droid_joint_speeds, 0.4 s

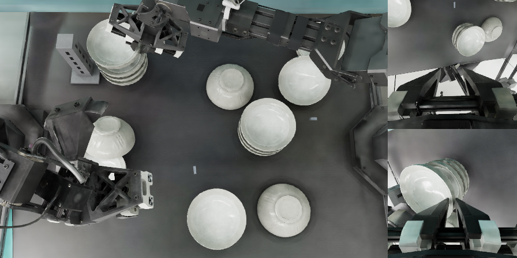R joints -19 42 -37 4 62 79, 200 126 132, 9 40 -91, -17 -90 -41, 9. L joints -23 -8 8 5 70 -121, -136 103 264, -6 -35 -94, 13 -93 34, 37. Camera -162 -4 799, 26 1 -96, 1 -100 -1

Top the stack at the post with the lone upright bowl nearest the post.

[0.00, -0.05, 0.03, -0.01, 0.01, 0.03, 0.59, 0.00, 0.00, 0.00, 0.00, 0.00, 0.00, 0.40]
